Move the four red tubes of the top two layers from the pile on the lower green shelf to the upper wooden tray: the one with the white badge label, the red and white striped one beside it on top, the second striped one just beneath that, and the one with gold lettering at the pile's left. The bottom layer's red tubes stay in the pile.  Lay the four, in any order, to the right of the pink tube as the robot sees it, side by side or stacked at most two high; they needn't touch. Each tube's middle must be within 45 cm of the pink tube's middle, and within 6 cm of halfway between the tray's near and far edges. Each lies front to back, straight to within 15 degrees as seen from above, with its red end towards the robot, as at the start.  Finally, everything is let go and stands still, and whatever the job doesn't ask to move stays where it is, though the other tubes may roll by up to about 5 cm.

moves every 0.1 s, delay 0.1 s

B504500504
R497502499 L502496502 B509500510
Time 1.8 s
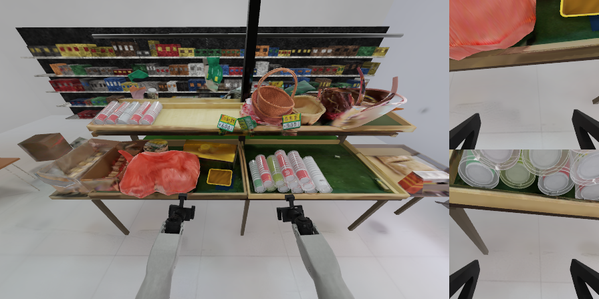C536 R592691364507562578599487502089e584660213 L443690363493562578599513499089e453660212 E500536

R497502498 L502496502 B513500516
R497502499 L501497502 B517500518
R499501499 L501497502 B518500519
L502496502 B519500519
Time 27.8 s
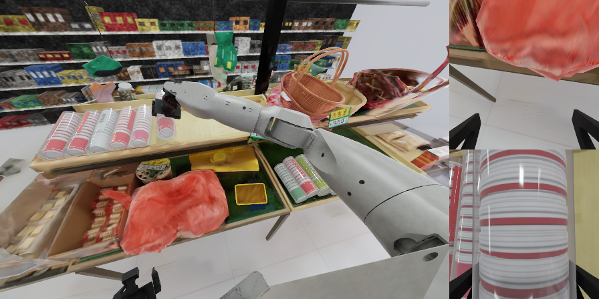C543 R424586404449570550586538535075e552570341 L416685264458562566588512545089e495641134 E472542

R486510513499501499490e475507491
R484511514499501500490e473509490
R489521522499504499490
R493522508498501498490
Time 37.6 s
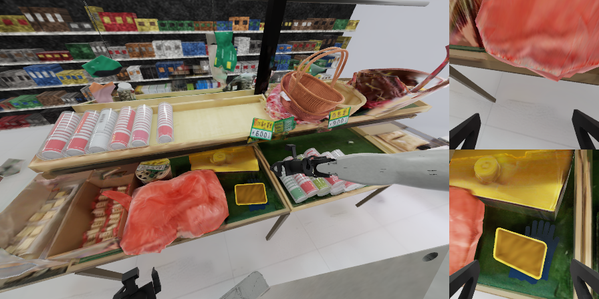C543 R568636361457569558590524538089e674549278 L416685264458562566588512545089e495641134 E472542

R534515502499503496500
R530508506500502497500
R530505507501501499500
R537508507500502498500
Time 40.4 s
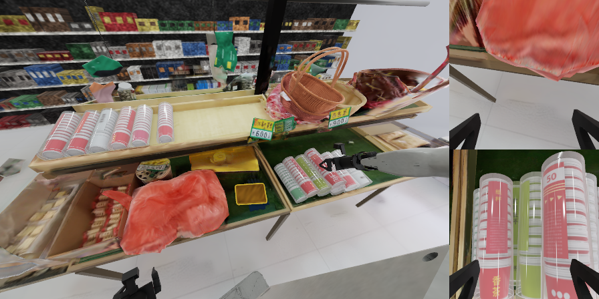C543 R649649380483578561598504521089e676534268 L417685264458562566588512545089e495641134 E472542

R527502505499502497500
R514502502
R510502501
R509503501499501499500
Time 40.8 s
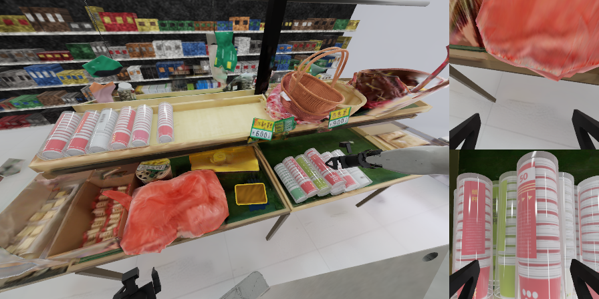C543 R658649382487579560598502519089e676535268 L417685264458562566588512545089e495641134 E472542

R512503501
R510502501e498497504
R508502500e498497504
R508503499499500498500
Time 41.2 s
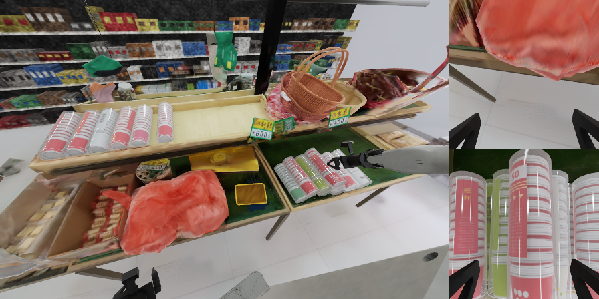C543 R662650382489579560598501518089e676535269 L417685264458562566588512545089e495641134 E472542

R507502501
R507501501
R505501500
R502501499
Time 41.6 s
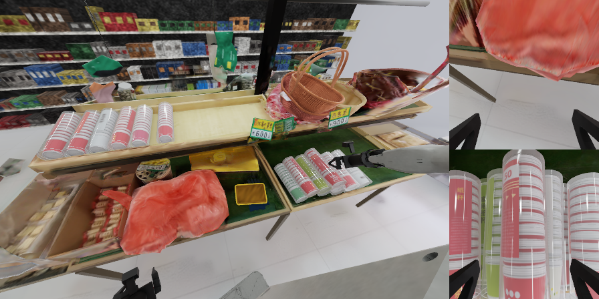C543 R665650383490579560599500517089e675534270 L417685264458562566588512545089e495641134 E472542

hold
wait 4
R499509502496500499500
R498518503493500499500
R496529507491500499500
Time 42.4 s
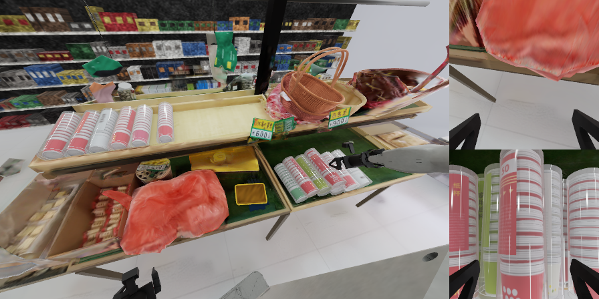C543 R665652383491582557599499517089e675536271 L417685264458562566588512545089e495641134 E472542

R493535509491500499500
R493538513494500499500
R493537514
R495531514
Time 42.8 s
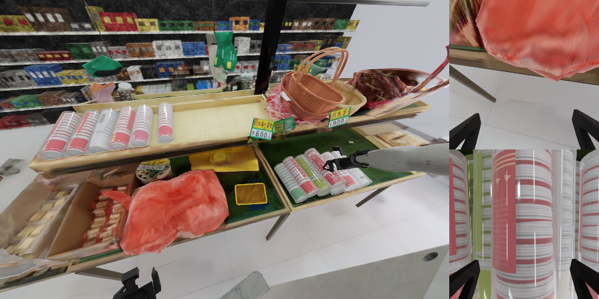C543 R663665387492587549599500517089e673545279 L417685264458562566588512545089e495641134 E472542

R497525513
R498519511
R498514510
R499507505500500500492
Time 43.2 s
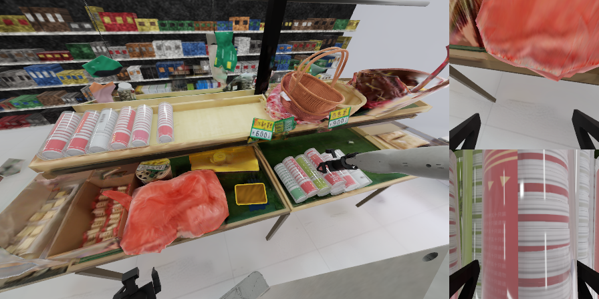C543 R662674392491587548598500517089e671553285 L417685264458562566588512545089e495641134 E472542

R500503502500500500492
R500500500500500500484
R499499500500500500484
R500499500500500500484
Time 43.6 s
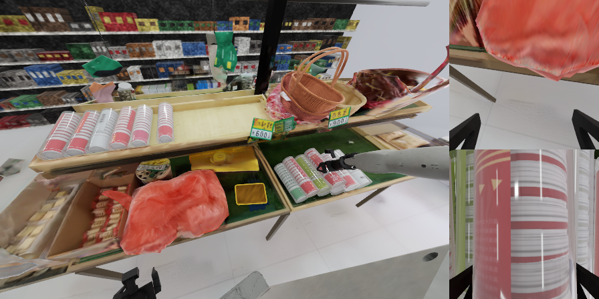C543 R662675393492587548599499517079e670554286 L417685264458562566588512545089e495641134 E472542

R499500500500500500484
R499500500500500500484
R499499500500500500492
R499499500500500500492
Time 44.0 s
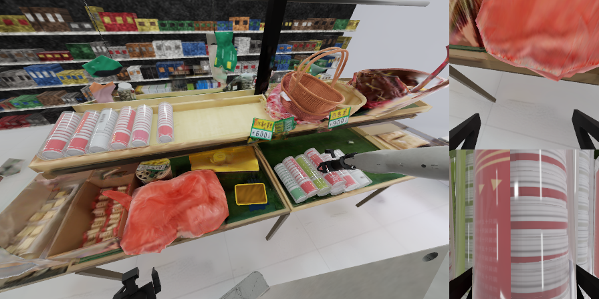C543 R662675393492587548599499517075e670554286 L417685264458562566588512545089e495641134 E472542

R499500500500500501492
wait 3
R500488499
R501477497501500500490
R499468489502499500490
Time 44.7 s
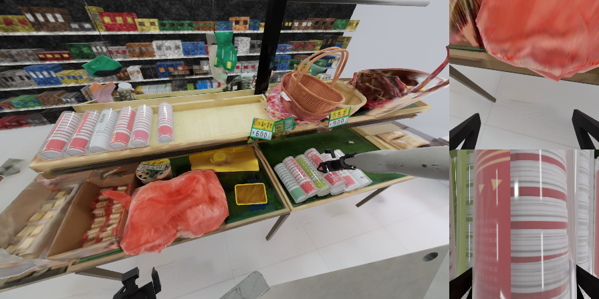C543 R662674391492588548599500517075e670553285 L417685264458562566588512545089e495641134 E472542

R502459489504499500490
R502460490506500500490
R503466489506500499490
R503480494504500499490
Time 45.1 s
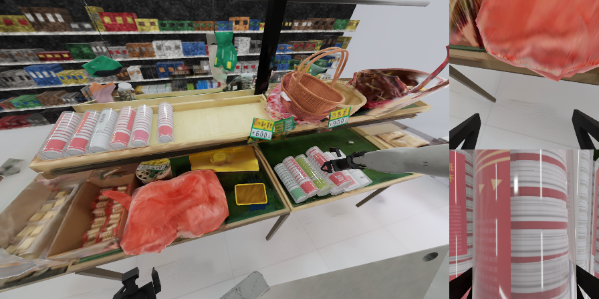C543 R659663385489586549598501520075e673544279 L417685264458562566588512545089e495641134 E472542

R503490499
R505494505
R503495506
R503496506
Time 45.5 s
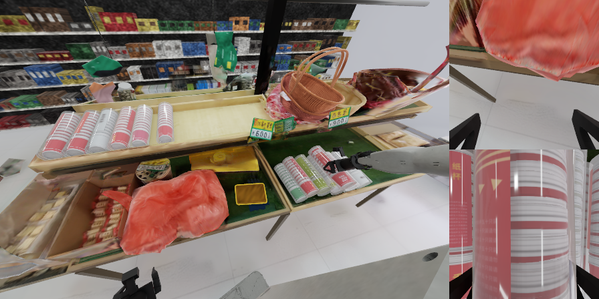C543 R659661382489586550598501520075e674540276 L417685264458562566588512545089e495641134 E472542

R504495506
R504495505
R502496504
R501498502
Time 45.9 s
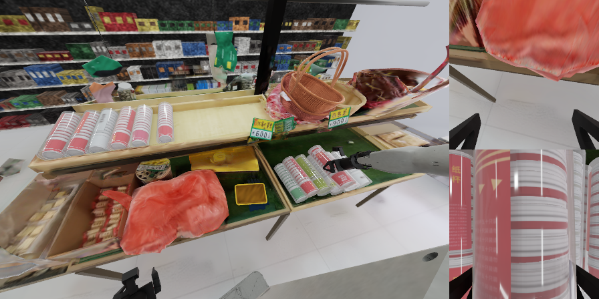C543 R660660383489585551598501520075e674540276 L417685264458562566588512545089e495641134 E472542

hold
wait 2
R488500495500499501490
R474500490499497502490
R462500485499495503490
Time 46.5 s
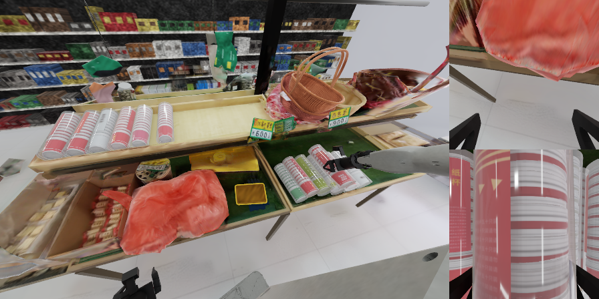C543 R658660382490585552598500520075e674540275 L417685264458562566588512545089e495641134 E472542

R458501484499495504490
R461500486499495504490
R463499487499496504490
R463499487499496503490
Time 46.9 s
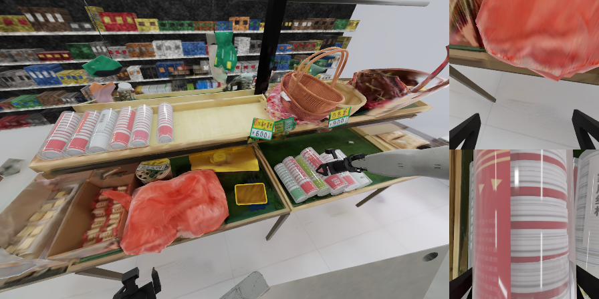C543 R642660377482585549596505527075e675539274 L417685264458562566588512545089e495641134 E472542

R462499486500496503490
R469500489500496503490
R470500489499496503490
R468500488499496502490
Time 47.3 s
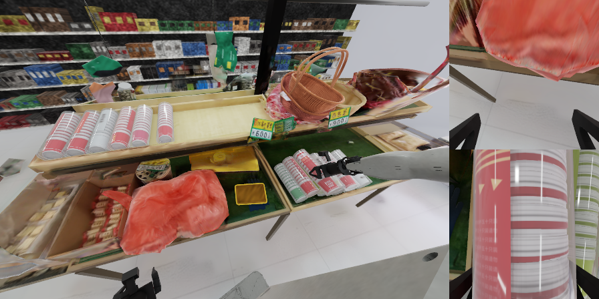C543 R632660373477585548595508531075e675539274 L417685264458562566588512545089e495641134 E472542

R461500486499496503490
R465500488499496504490
R467501489499497503490
R466501489500497502490
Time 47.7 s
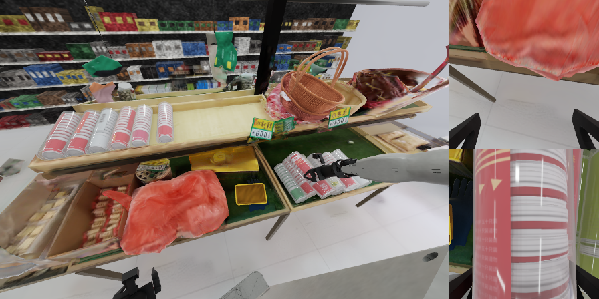C543 R620660368473585546593511535075e674539275 L417685264458562566588512545089e495641134 E472542

R460500486500496503490
R464500488499496504490e497501508
R466500489499496503490e497502509
R465502486499496503490
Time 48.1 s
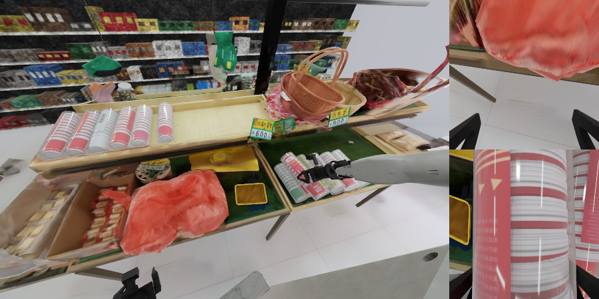C543 R609658366469583546592513538075e674540276 L417685264458562566588512545089e495641134 E472542

R463507479497496502490
R468505483498496502490
R466501487499497503490
R463500487499497503490
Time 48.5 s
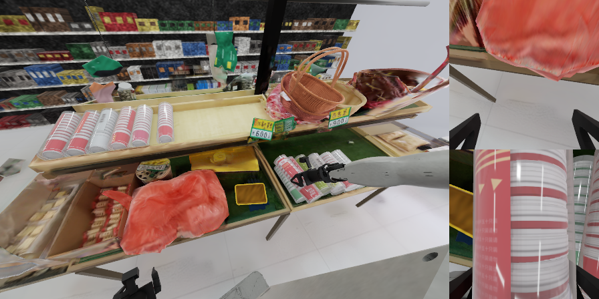C543 R598660360467583544590514541075e673542279 L417685264458562566588512545089e495641134 E472542

R458500485499496503490
R466500488499496503490
R466499487499496503490
R463498486499497502490
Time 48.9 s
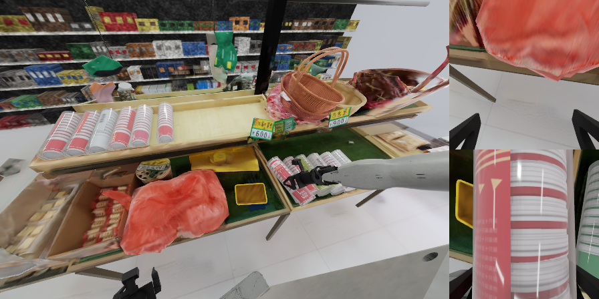C543 R587660356463583542588517544075e672545281 L417685264458562566588512545089e495641134 E472542

R457497485500496502490
R465498488499496503490
R465493486499496503490
R466487486499497502490
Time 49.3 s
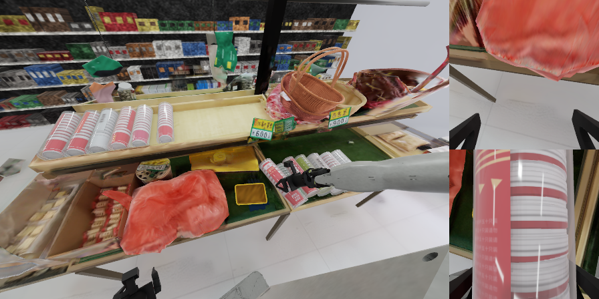C543 R574659352460582541586518547075e671550285 L416685264458562566588512545089e495641134 E472542

R461482486500497502490
R468487489500496503490
R462480485499496503490
R455470482499496502490
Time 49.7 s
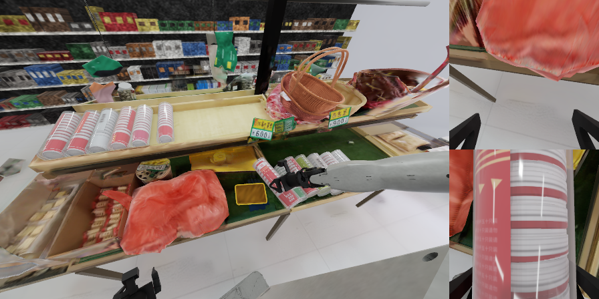C543 R565654349459582540585519549075e670552287 L416685264458562566588512545089e495641134 E472542

R445458481500496503490
R443456482500495504490
R443460482499496504490
R444460485500497504490
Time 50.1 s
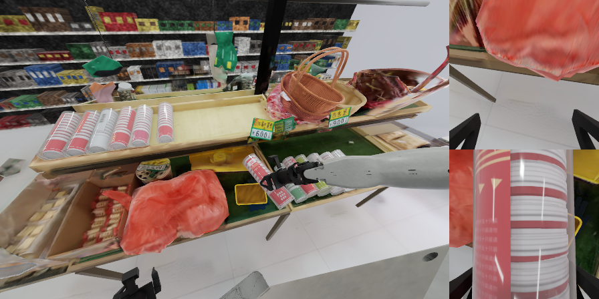C543 R546638343457581539584521550075e666557292 L416685264458562566588512545089e495641134 E472542

R443458492501498505490
R443457495502497506490
R443457500503497506490
R444456503503498506490
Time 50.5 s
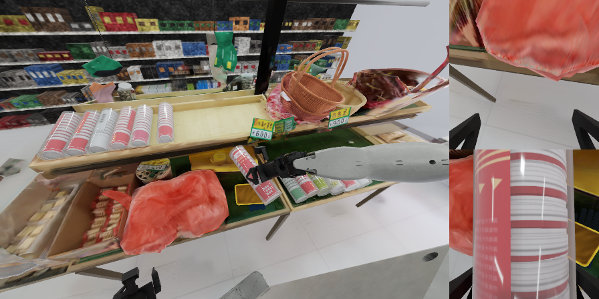C543 R530624343454579541583523550075e660564301 L416685264458562566588512545089e495641134 E472542

R445457507503498506490e463532534
R446456511504498507490e460531533
R448462515503498506490
R449469512501498505490
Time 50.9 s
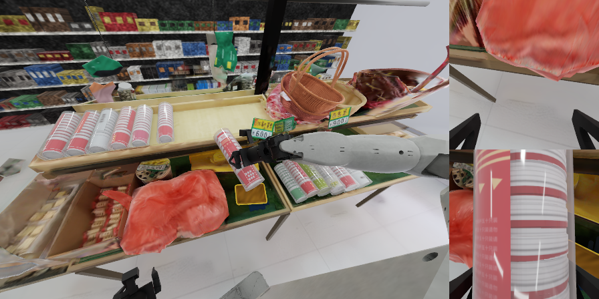C543 R509606349449573545582526551075e645574315 L416685264458562566588512545089e495641134 E472542

R446461518503498506490
R446456523504499507490
R452464522503498505490
R457467524503499504490e461491527
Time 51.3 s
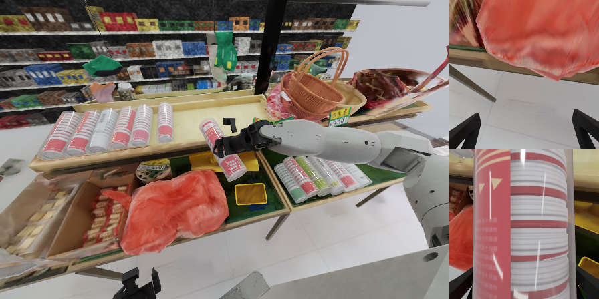C543 R493596356444569546580530552075e630578326 L416685264458562566588512545089e495641134 E472542

R460468524503499504490
R471477511501498504490
R475485510500499503490
R473489515
